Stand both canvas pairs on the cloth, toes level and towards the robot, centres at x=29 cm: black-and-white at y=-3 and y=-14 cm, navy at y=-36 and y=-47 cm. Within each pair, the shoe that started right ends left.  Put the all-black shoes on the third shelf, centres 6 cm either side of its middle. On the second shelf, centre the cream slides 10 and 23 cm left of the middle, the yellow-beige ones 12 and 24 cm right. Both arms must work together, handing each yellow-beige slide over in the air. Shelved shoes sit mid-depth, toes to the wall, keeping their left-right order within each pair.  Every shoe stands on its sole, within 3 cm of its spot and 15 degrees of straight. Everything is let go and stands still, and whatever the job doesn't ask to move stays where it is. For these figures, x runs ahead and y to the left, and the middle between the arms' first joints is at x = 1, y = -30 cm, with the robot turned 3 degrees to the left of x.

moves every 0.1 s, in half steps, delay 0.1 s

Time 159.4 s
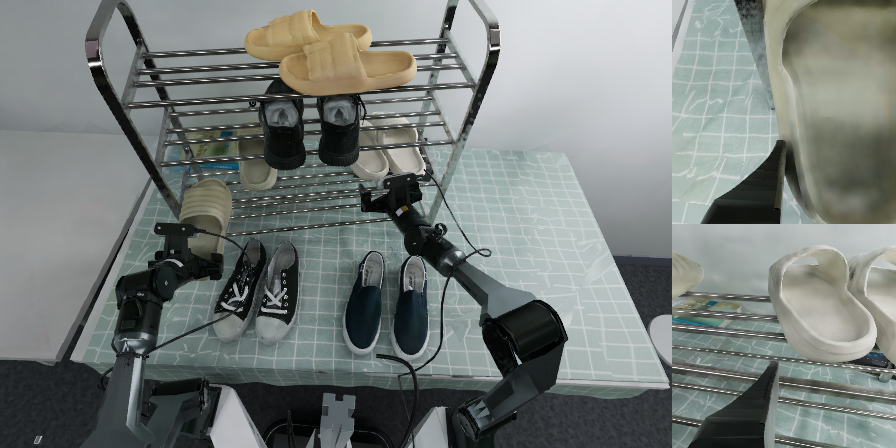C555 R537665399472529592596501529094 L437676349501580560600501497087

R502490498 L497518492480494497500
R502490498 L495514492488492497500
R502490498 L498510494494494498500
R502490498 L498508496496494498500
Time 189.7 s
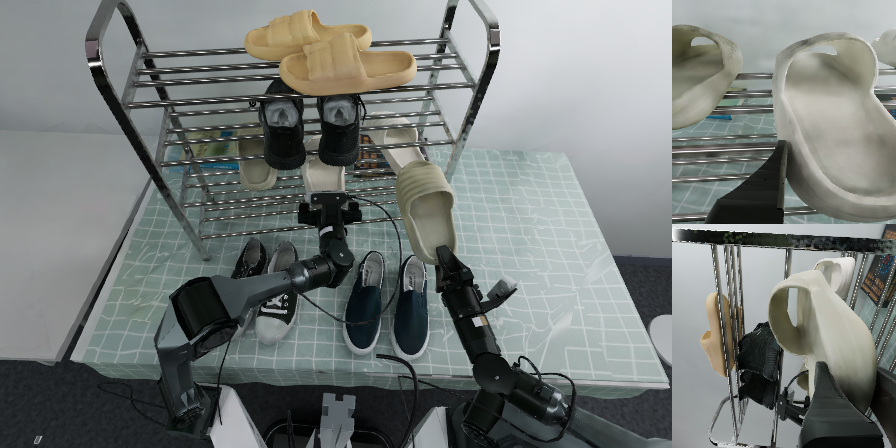C555 R562649341476496597507600506027 L506667389492526596600503508085

R508508499 L497476492508504495490
R508506501 L497474492508504495490
R508506501 L495472492508504495490
R506506500 L496472498508504495490
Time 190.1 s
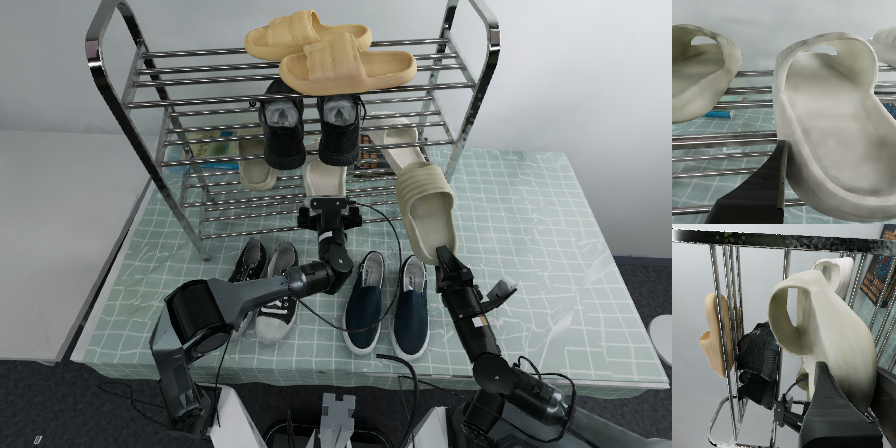C555 R562650341476496597507600506027 L506666386493526596600503506085

R506504500 L496474504508502495490
R504504500 L497476508508502495490
R504504500 L497476508508502495490
R504504500 L497478508506502496490
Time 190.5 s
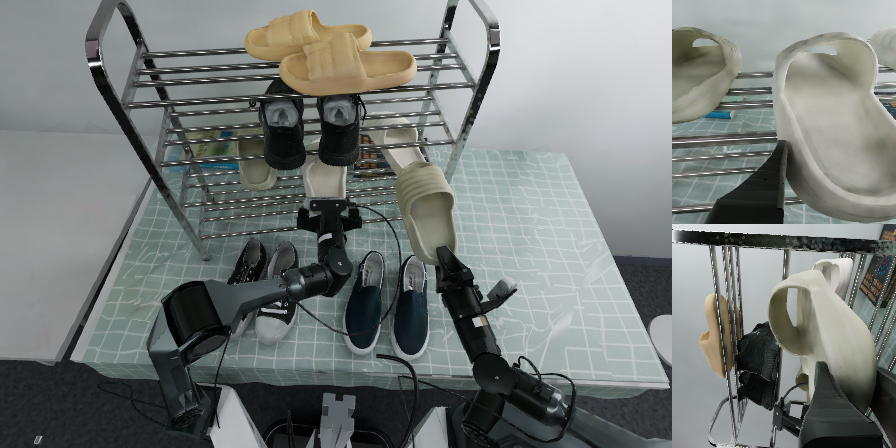C555 R562650341476496597507600506027 L506666385493525597600503506085

R506504500 L497478508506502496490
R506504500 L497478510506502496490
R506504500 L497478510506502496490
R506504500 L497478510506502496490
R506504500 L497478510506502496490
R506504500 L497478510506502496490
R506504500 L499482508506502496490
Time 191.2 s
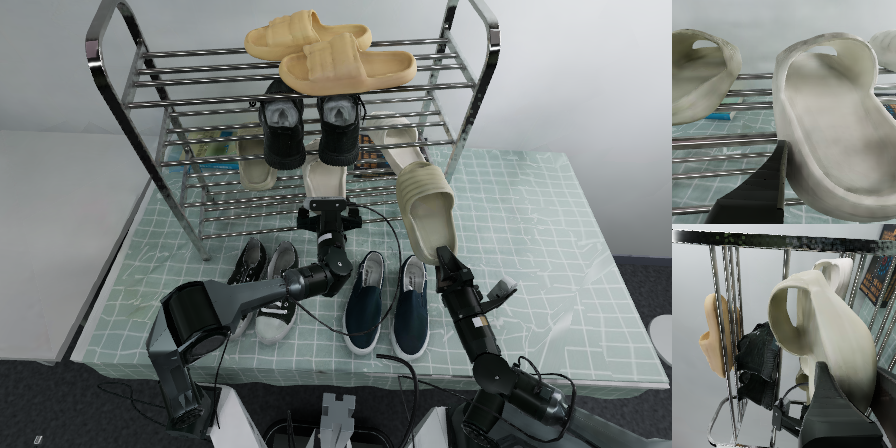C555 R562650341476496597507600506027 L506664385494524597600503506085

R506504500 L500488506
R506504500 L500494506
R506502502 L500498504
R506502502 L500498504
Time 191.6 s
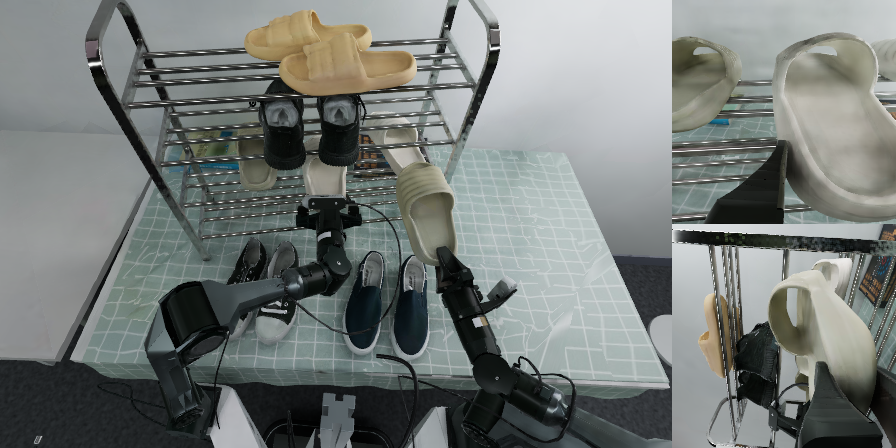C555 R562650341476496597507600506027 L506663386494523597600502505085

R504502500
R504502500
R504502500
R504502500
R504502500
R506502502
R506502502
R504502500
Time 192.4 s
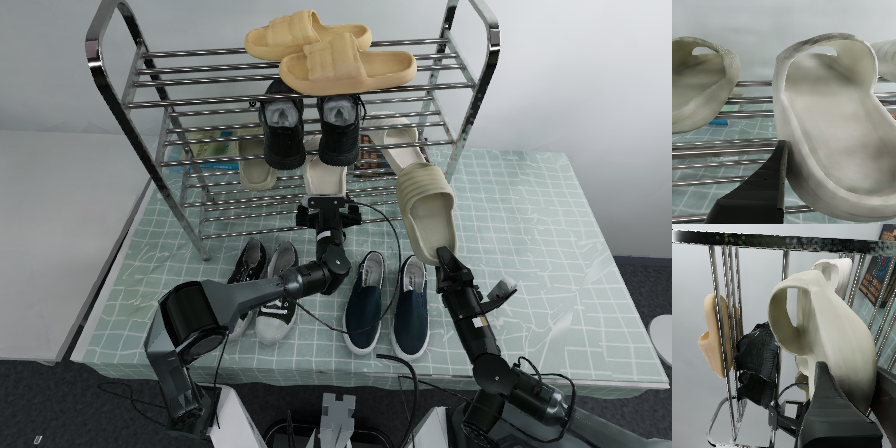C555 R562650341476496597507600506027 L506663386495523597600501505085

hold
L492494473500504500490
R504502500 L486488445502510500490
R506502500 L478484423502514500490
R504502500 L478482415502516502490
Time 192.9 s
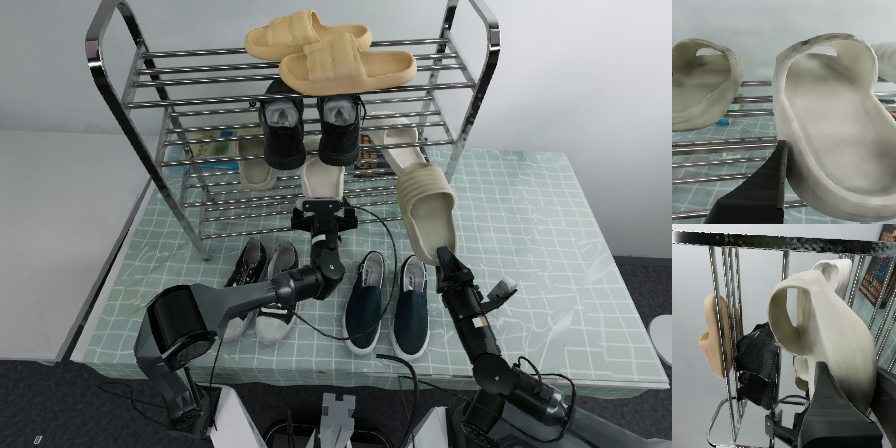C555 R562650341477496597507600506027 L504661379499522597600501500085

R504502502 L476482416502514502490
L482488441502508502490
L464492452504506502490
L445494456502504502490
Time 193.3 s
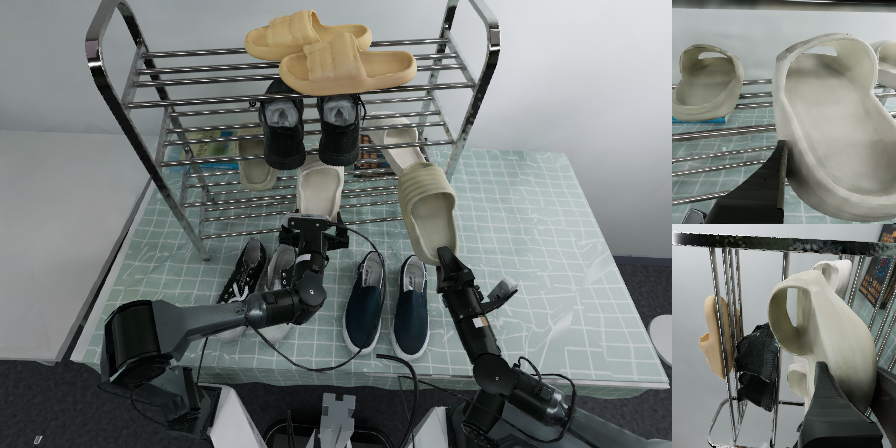C555 R562650341477496597507600506027 L500658368507521597600500492085

L428494451502506502490
L449496466
L446500476
L439504482
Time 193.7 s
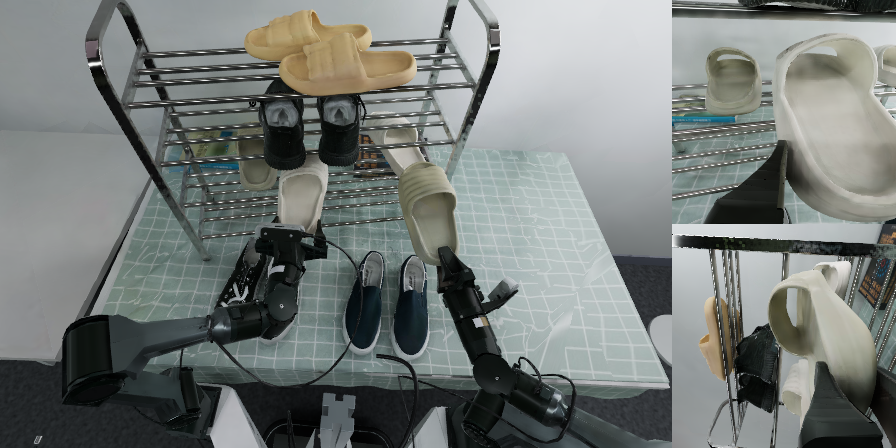C555 R563650341477496597506600506027 L490656362510520598600498491085

L425506483
L441506490
R484508507496498500490 L441506490500500506490
R469514514492496503490 L435506489500500506490
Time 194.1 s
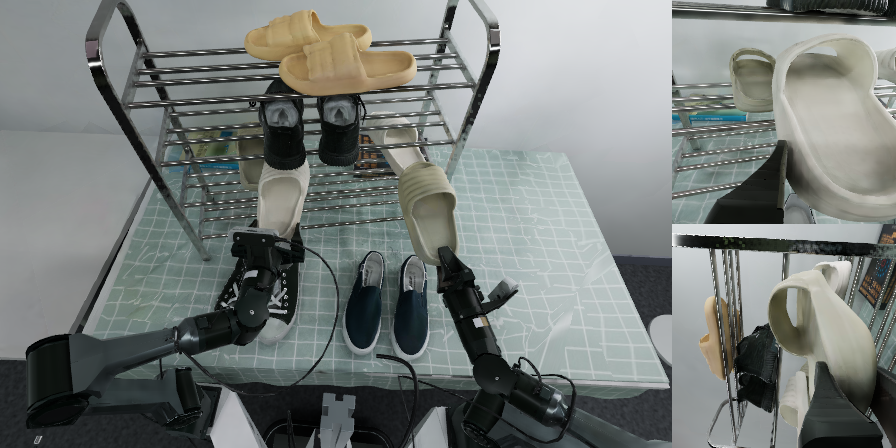C555 R562651342477496597507600505027 L478655360510520598600497490085

R459518519488494507490 L421508488500498506490
R469506514492496507490 L445508492500498506490
R455502519496496506490 L445510492498496506490
R436504525496494506490 L435510491498492506490
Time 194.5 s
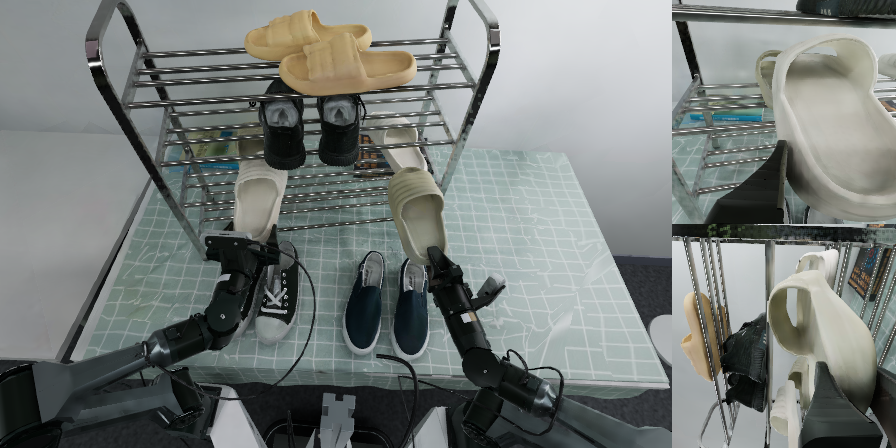C555 R557655344475503597505600499027 L467655358508518598600497493085

R426506529497494508490 L423510490496490506490
R422502532501494508490 L421512492496488504490
R422500532505496508490 L423514493494488504490
R420500530507496508490 L427516495494488502490
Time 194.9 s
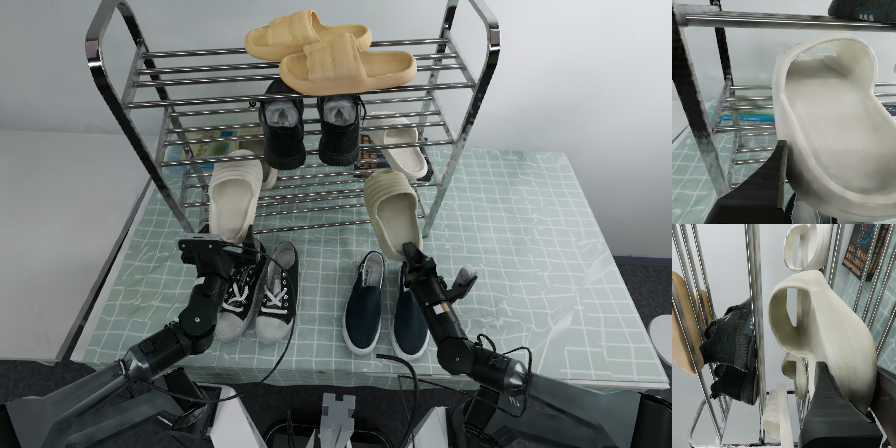C555 R544660349470507595505600494027 L452654357500518598600498500085

R445494520506498506490 L456516497494494502490
R461488537509502507490 L469518510494496502490
R466486559508504505490 L472520522494498502490
R470486560508504505490 L474518524494498502490
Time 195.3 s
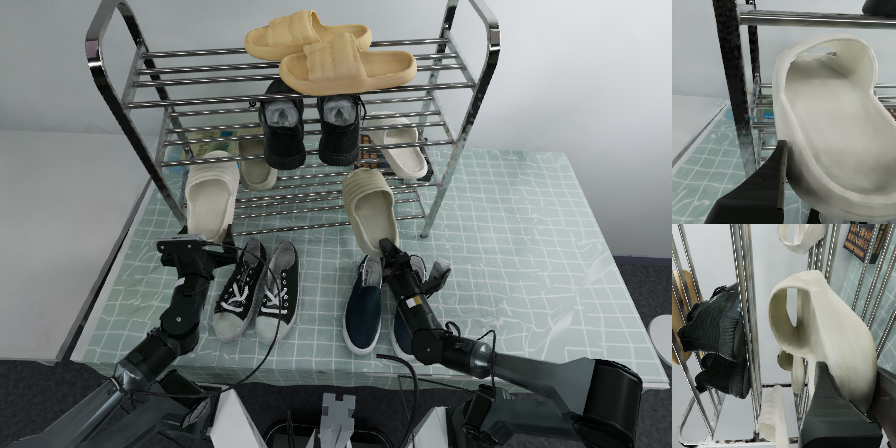C555 R534662355469506595504600495027 L443655358494518598600499507085

R479484568508504505490 L484518531494498500490
R483486575506504504490 L493524541492500501490
R487488567504502504490 L497520540492500499490
R485492569 L497516546494500498490
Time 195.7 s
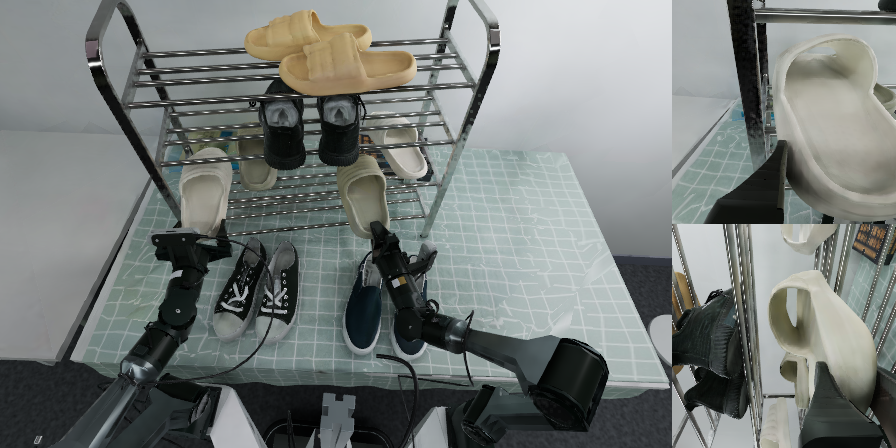C555 R531662367470504595504600497027 L440657362493519598600500507085

R483494575502502504490 L496514552494498498490
R486492561 L497514542496498496490
R487492565502504502490 L494514553496496496490
R489494567 L492518563496496498490
